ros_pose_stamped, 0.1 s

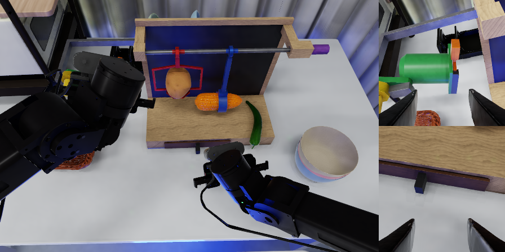R 274 -106 111, 72 16 -67, 21 -98 0, 42. L 353 138 313, 88 16 -45, 3 -96 -29, 43. Camera -4 -4 699, 55 -4 -84, -3 -100 3
right_pose: {position: {x: 0.2736, y: -0.1058, z: 0.1114}, orientation: {x: -0.909, y: -0.097, z: -0.403, w: 0.043}}
right_gripper: {position: 0.0424}
left_pose: {position: {x: 0.3526, y: 0.1379, z: 0.3128}, orientation: {x: -0.850, y: 0.065, z: -0.505, w: 0.134}}
left_gripper: {position: 0.0431}

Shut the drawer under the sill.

right_pose: {position: {x: 0.2734, y: -0.1056, z: 0.1114}, orientation: {x: -0.909, y: -0.097, z: -0.403, w: 0.043}}
right_gripper: {position: 0.0435}
left_pose: {position: {x: 0.3474, y: 0.1372, z: 0.3131}, orientation: {x: -0.851, y: 0.064, z: -0.504, w: 0.132}}
left_gripper: {position: 0.0438}
